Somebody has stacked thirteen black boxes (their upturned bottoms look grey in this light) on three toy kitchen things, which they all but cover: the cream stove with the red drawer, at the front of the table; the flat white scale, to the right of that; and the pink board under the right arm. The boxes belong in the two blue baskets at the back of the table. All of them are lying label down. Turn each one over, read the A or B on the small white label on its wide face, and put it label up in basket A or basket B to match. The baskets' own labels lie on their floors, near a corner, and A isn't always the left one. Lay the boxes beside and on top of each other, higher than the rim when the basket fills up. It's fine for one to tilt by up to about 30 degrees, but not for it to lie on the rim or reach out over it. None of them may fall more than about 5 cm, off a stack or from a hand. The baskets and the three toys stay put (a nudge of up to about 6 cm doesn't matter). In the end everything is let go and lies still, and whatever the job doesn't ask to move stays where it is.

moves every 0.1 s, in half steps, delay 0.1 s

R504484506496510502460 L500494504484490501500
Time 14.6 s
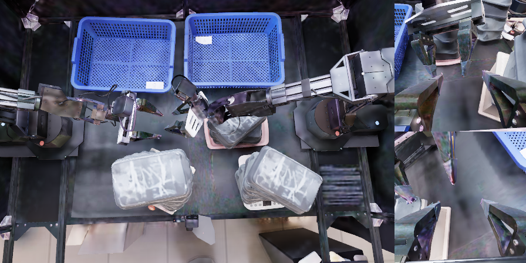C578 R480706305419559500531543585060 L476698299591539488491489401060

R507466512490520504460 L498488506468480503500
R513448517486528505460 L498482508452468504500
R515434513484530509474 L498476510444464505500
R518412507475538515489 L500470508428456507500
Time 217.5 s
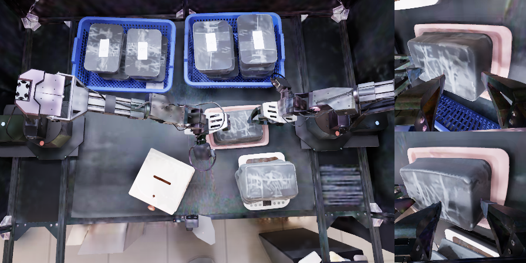C578 R551725308446584498584554505057 L524724304555583501417555496054

R464464498499502516500 L526480511502500490500
R464464498499502516500 L524480511502500490500
R464464498499500516500 L526478509502500490500
R464466498499500516500 L526480511500500490500
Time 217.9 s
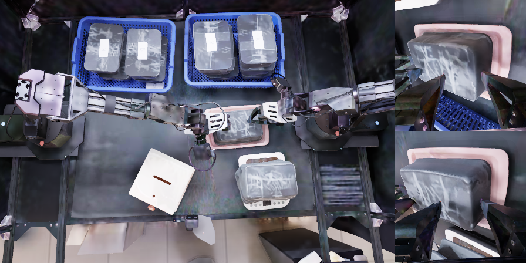C578 R551725309446584498584554504057 L525724304555583501417556497054

R466456498499500514500 L524470509500500490500
R468442499499500516500 L522460511500500490500
R468430499499502516500 L520446511500500490500
R468426497499502516500 L520434511502498490500
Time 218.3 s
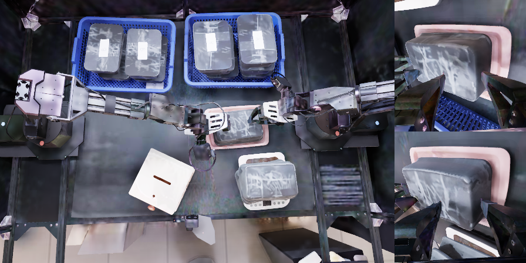C578 R551723308446584498584554505057 L524724303555584501417555496054

R470422495499500512500 L518418511503498488500
R472414491499496512500 L516410507503498488500
R467402486497496512500 L510400502500496490500
R465394482497494512500 L504392498500496490500
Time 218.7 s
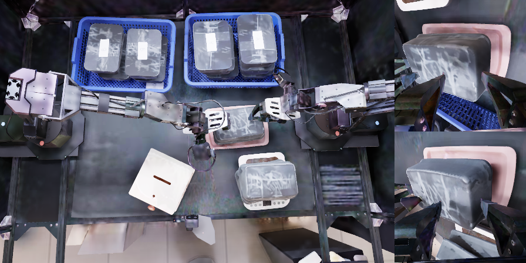C578 R550714308445584498583555504057 L523716303555584502416555496054

R457394476498492510500 L490392492500494490500
R449394470500490510500 L487392487502492490500
R440406461498488510500 L475402481502488492500
R432412459498486510500 L469412477502486492500
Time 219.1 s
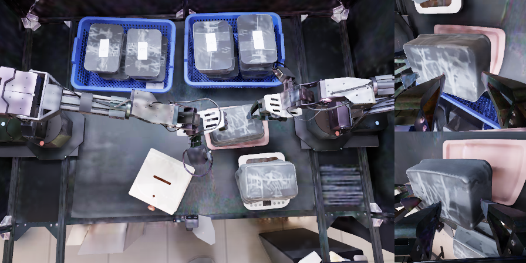C578 R545700305445583496583555508057 L519702299555584503417555492054

R426424455498484508500 L463428476502484492500
R424430451498484510500 L457442480504484494500
R440442459498486510500 L472466497506490496500
R440452457498486510500 L470474497506488496500
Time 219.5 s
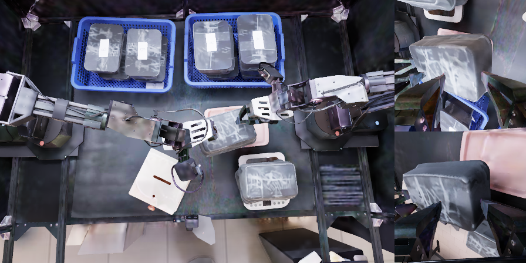C578 R536692300446584492583555514057 L510691289556583507418556485054

R430454451496484510500 L460480492506482496500
R440458455496486510500 L470482497506486498500
R436458451496484510500 L470484495506488498500
R426458447496484510500 L460490490506484498500
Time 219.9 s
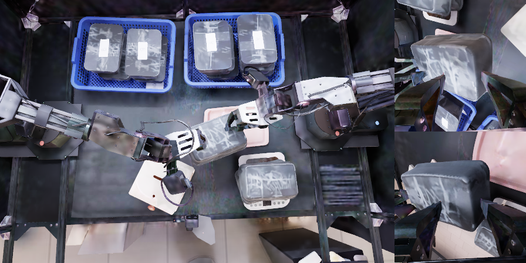C578 R527689295447584488582554519056 L503687283555583511420556479054

R438460453495486512500 L472492499506486498500
R438462449495486512500 L470494497508486498500
R428464445496484510500 L462498494506482498500
R438464449496486510500 L472498499508486498500
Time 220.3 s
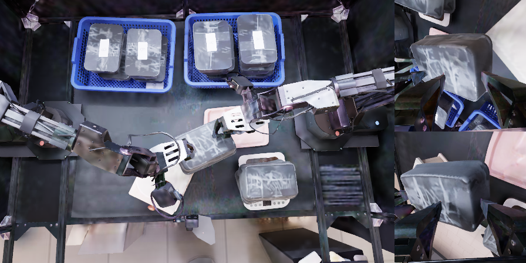C578 R518688290448584485580554525056 L494686276554583514421556473054

R436466445496484510500 L472500497508484498500
R429468441496482510500 L464502494508480498500
R440466443493484512500 L476502503508486498500
R441466439493484512500 L476504501510486498500
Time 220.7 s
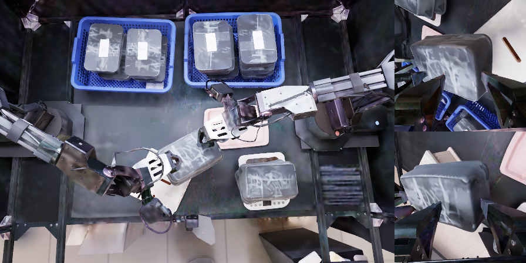C578 R508688284450584481578554531056 L486686269552583518424555467054

R431468433495482512500 L470508497510480498500
R443468437493484512500 L480506503510482498500
R445466433493482512500 L480508503510484498500
R435470429494482510500 L474514499510480498500
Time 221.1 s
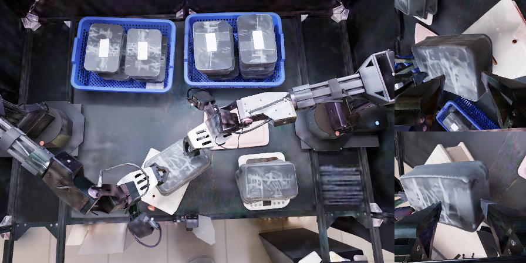C578 R498689279451584477576554537056 L478686262551584521426555461054

R447468436494484510500 L484510505510484498500
R447468428493482512500 L484518503512484499500
R443472425493482512500 L482524501512480499500
R453468430491484512500 L490520508512484499500
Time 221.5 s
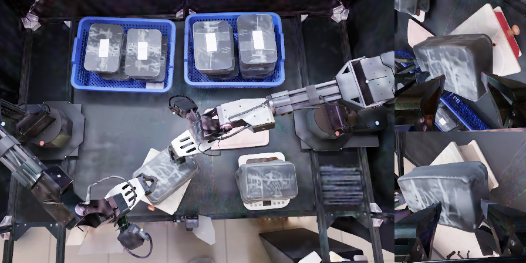C578 R489692274453585474573553542056 L470688255549584524429554455054

R461466428491484512500 L493522512514486499500
R463468432492486510500 L497522514512486499500
R463466430491486512500 L499524516512486499500
R477460435491488512500 L509518524512488499500
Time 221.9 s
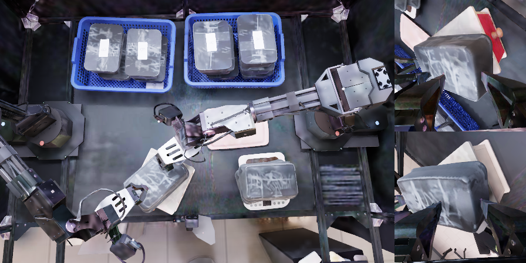C578 R481695270455585472571553546056 L464690250547584527431554451054

R485464437491488512500 L515518529512490499500
R487460437491488512500 L517520531514490499500
R485462437491490512500 L515522531512490499500
R487458437491490514500 L517520533512490499500
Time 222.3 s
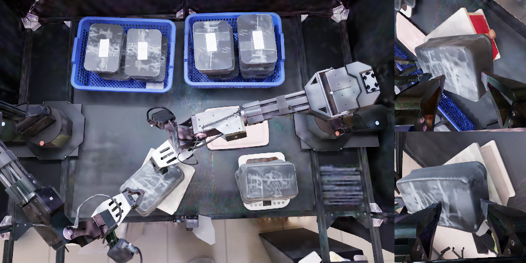C578 R478697269456585471570553548056 L462692248546584528432553450054

R491456438491490514500 L520518535514490499500
R493456436491490514500 L522518537514490499500
R493462436491490512500 L524520537512490499500
R493464436491490514500 L524520539512492497500
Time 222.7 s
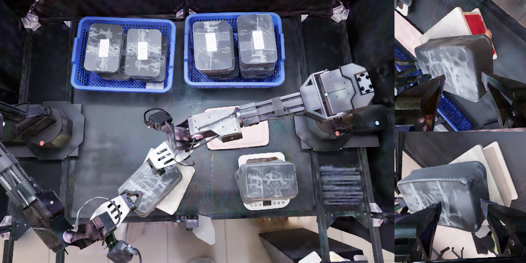C578 R476699268456585471570553548056 L460694246545584528432553450054

R497462438491490512500 L526516541512492499500
R503464440491492512500 L528512545512492499500
R505462440492492510500 L530508545512492497500
R505462440492492510500 L532508545512492497500
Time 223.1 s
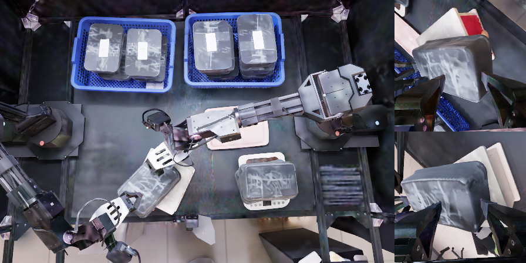C578 R475699268455584470569554549056 L460696246545585528432553450054

R507462440492492510500 L532506547512490497500
R505460442492492510500 L532506547512490497500
R507462440492492510500 L532506547512490497500
R507462440492492510500 L532506547514492497500
R505462440492492510500 L532506547514492497500
R507462442492492510500 L532506547514492499500
R507462442492492510500 L532506547514492497500
R505462442492492510500 L532506545512492497500
R507462442492492510500 L532508547512490497500
R505462442492492510500 L532504547514492497500
R507460440492492510500 L532504547514492497500
R507462440492492510500 L532504547512492497500
R507464442492492510500 L532506547514492497500
R507462442492492510500 L532504547514492497500
R507460440492492510500 L532504547514490497500
R507464442492492510500 L532504547514490497500
R507460442492492510500 L532504547512492497500
R507462442492492510500 L532504547512492497500
R507460440492492510500 L532504547512492497500
R507462440492492510500 L532502547512492497500
R507462442492492510500 L532504547514490497500
R507464442492492510500 L532504547514490497500
R507462440492490510500 L532502545512492497500
R507464442492492510500 L532504547512492497500
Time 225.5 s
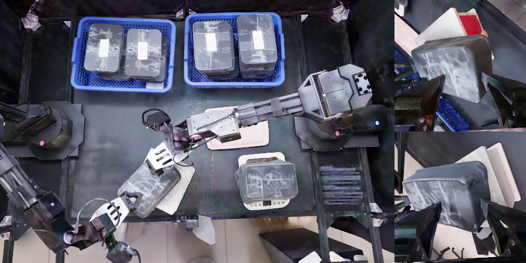C578 R475699268455584470569554549056 L459696246545585528432553450054

R507462442492492510500 L534502548512492497500
R511466442492492510500 L524510543512492497500
R519470441492492510500 L518516537512492497500
R525474443492494510500 L511522533512492497500
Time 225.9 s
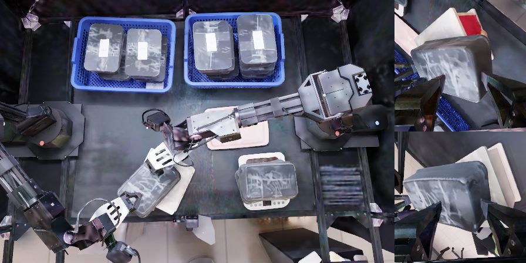C578 R475699268455584470569554548056 L459697246545585528432553449054

R531478441494492508500 L507526528514492497500
R531482443496492504500 L505522524512496499500
R528484449496492502500 L503520518510498502500
R526490461498492500500 L499522512508498504500
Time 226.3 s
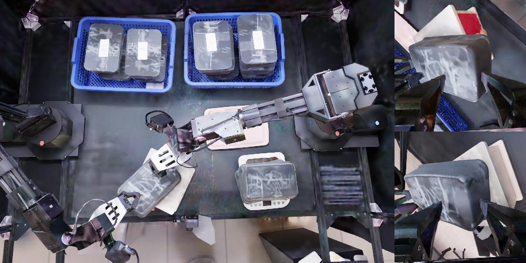C578 R476699266453583469568556548055 L458698246546584530434555449054

R523490473498494500500 L494522506506500504500
R525492481498494498500 L492520502506500504500
R522488491 L486520495506502504500
R522482501 L482518491506500504500
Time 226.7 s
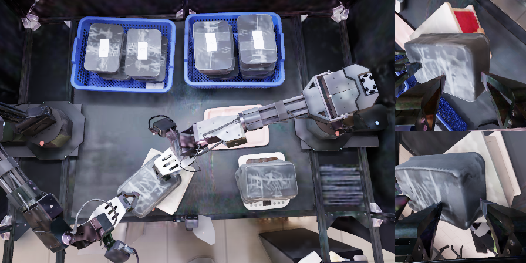C578 R479702264456584468569554549055 L457699246545584530433554449053

R526478505 L480516489506500502500
R532474511 L479508487506500502500
R533466518 L477500487506502502500
R530464509502500502500 L476492495492492502500
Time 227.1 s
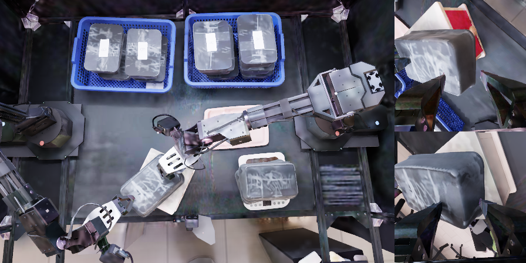C578 R483702265457584468568554549055 L453700243544585530432553449053

R524462501504500502500 L482488505478482501500
R522458491504500502476 L479478523456464500506
R523454485504500502476 L476476537442452501506
R527456475506500500487 L476480543432436505500
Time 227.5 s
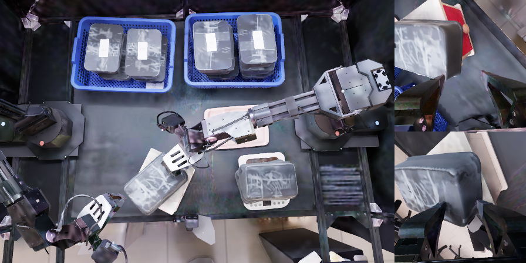C578 R486700267458586471570551549039 L448696244540590518440541431057

R529456469506500500500 L478488543427426511500
R534456457510500500500 L480500539427420517500
R534454449512502501500 L484506535429418521500
R531454441514506501500 L487514531433416525500
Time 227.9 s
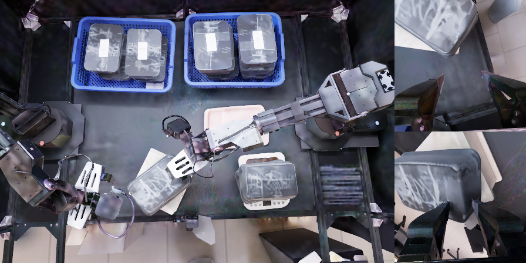C578 R490700263462590477575544550032 L443692250532594490480497402058

R527456437518510501500 L489516530435416529500
R517468437522512505500 L491520526436416535500
R507482436526512507500 L493522526438416539500
R493486442529506513500 L497524524440416543500
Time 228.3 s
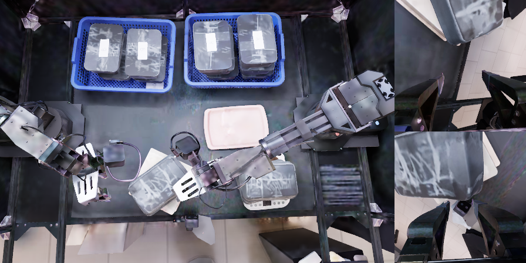C578 R495698253463593492580536549031 L441692255528590465535457417058

R486490445533502518500 L497524524440416547500
R478490457533500521500 L499524524440418551500
R476488459533498523500 L499526522439418555500
R471484469531500523500 L503526520437422559500
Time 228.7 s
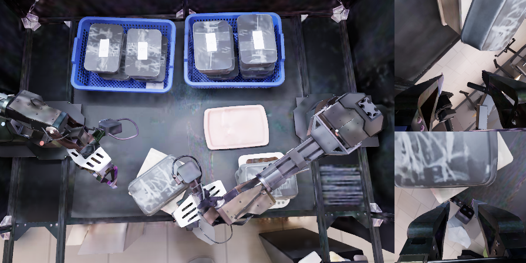C578 R492702245457589512579530554031 L441692258528579446580450468058

R471482473527502523500 L503528518435426561500
R473478479521506523500 L503530516433430565500
R475478483517508523500 L505530514431432569500
R479474487511510523500 L507530512429436573500
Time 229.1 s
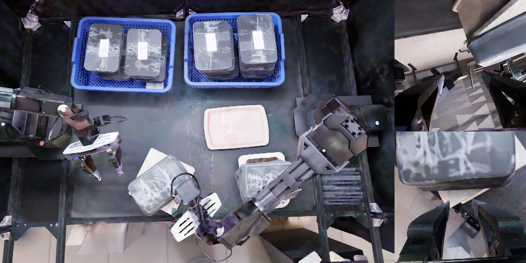C578 R488705242449581529577529557031 L442694262532564430595480525058

R483472487507510520500 L510530510427442573500
R489468487503508518500 L510532508423448577500
R488468491501508516500 L512532507420450579500
R490464490499506514500 L512532507418454578500
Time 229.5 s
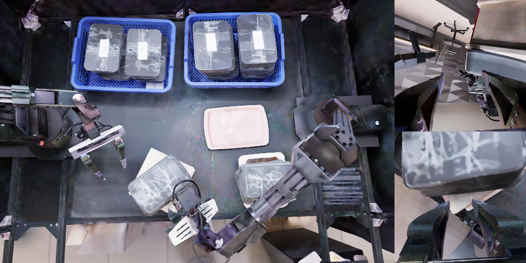C578 R485707241445575537578532553031 L444698264536544418577536553058

R490466492499506514500 L512530507416456578500
R496466490497504512500 L512530509417462576500
R498466492498500510500 L512528509417466574500
R500464490498498508500 L510524508431474559500
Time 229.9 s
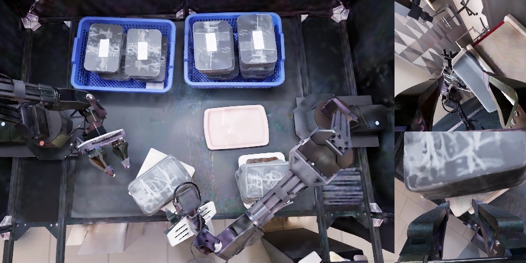C578 R483707241443572540579534551031 L447702265543519412537585537058

R502464490498498506500 L506520508444480548500
R502466490498498506500 L504518508454484540500
R502464490496498506500 L502516508458486536500
R500466492496500506500 L498514506471490525500
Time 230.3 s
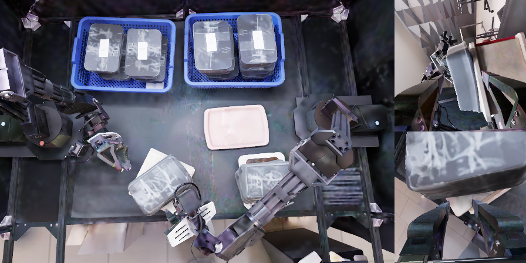C578 R483707241443571540579534551031 L450704266549503413510599510058

R500468496496500506500 L494510502483496515500
R500474498 L490508500492498510500
R500482498 L490508500494498510500
R500494502 L490506500494500508500
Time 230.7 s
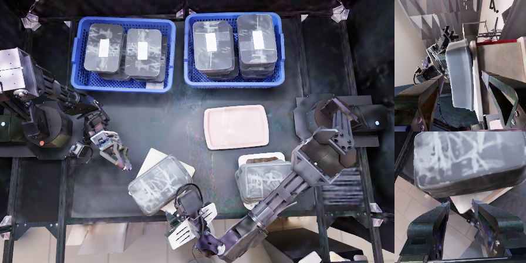C578 R483704240441571539578537551031 L450705267552500414505600503058

L490508500494500508500
L494506502496500506500
L496502502
hold
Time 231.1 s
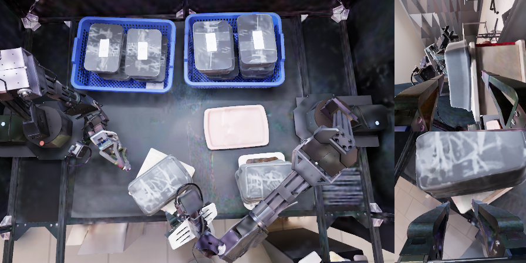C578 R483703240441571539578537551031 L450706267552500414503600501059

hold
hold
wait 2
L508494496500496500500
L514488493
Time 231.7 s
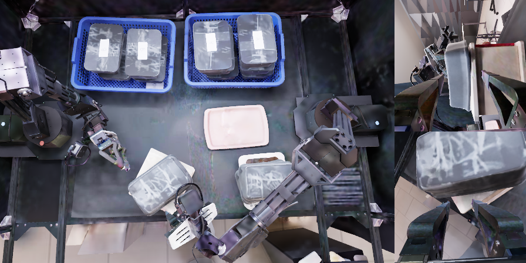C578 R483703240441571539578537551031 L450706267552499415502600500059

L523486489500492500500
L527490485500492500500
R504502504 L525492485500492498500
R508504510 L523496489502494498500
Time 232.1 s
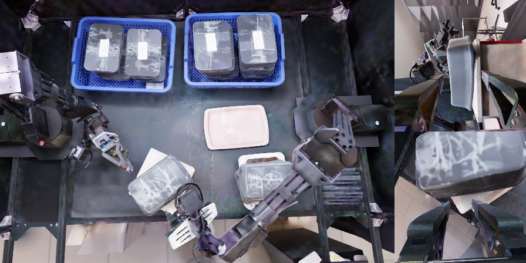C578 R484703240441571539578537551031 L453704266556499417500600499059

R511506517 L516496493
R511504523500498498500 L508496496
R505508530 L508496498
R494510534 L508494498
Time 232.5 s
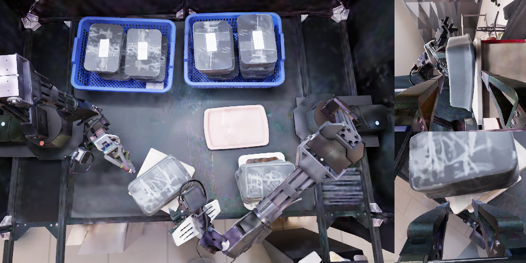C578 R486704242441571538577537552031 L454704265558500418499600499059

R484508543502496500500 L506494498
R476506547502492500500 L506496498
R474502545500490500500 L504496498
R474502545500490498500 L502496498
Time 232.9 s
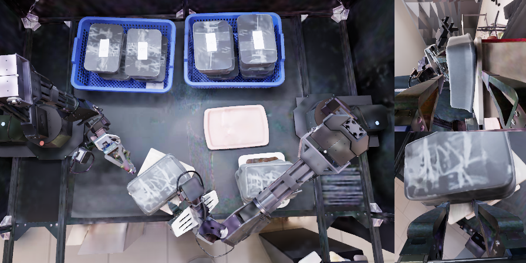C578 R484705247439571535575537555031 L455704265558500418500600500059

R472502547502490498500
R470504545502488500500
R472504541500490500500
R476504539500492498500
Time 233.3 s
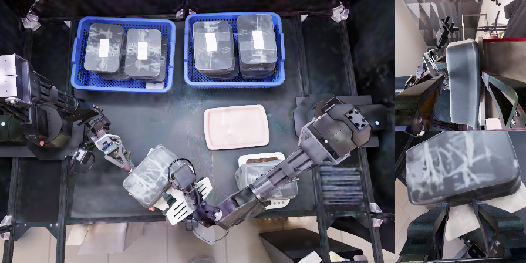C578 R480704254437571531571537560031 L455704265558500418501600500059

R485506527
R491506518
R496506510
R498504506
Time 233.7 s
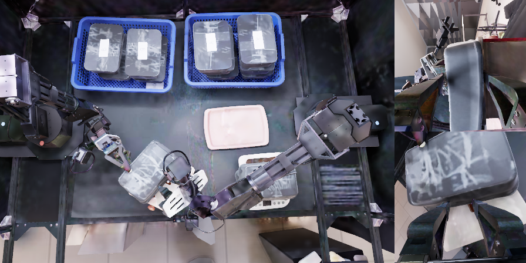C578 R477704257436571529569537562031 L455704265558500418501600500059

R498506506 L500502498500500500460
R498504506 L500500498500500500460
R496506506 L500500500500500500460
R498504504 L500500500500500500460
